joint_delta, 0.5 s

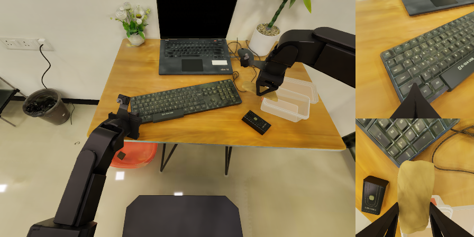R joints -62 41 75 -69 -64 36 77, 605 -272 85, -1 0 -100, 90 -44 -1, 43. L joints -6 -11 -5 104 11 -11 -40, 520 173 37, 80 -26 -55, -32 -95 -1, 0. Torso joints 94. Base. Camera 222 27 519, 51 0 -86, 1 -100 0

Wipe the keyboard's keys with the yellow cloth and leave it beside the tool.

R480391558538536467443497 L497500499494497500509500 B500500500
